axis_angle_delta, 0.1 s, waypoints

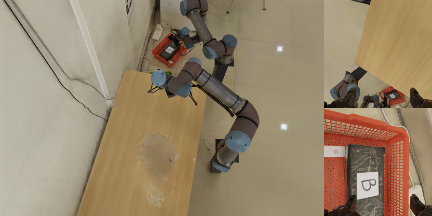R 455 -787 168, 39 -24 -89, 75 -48 45, 88. L 409 203 979, -27 -45 -85, 89 21 -40, 87. Camera 429 1062 2343, 3 -45 -89, -100 -8 1

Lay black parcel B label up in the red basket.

right position: 0.2 -0.1 6.5; rotation: -0.49 -0.87 0.09 1.3
left position: 0.0 0.0 0.0; rotation: 0.49 -0.35 -0.80 0.4; gripper: 8.8
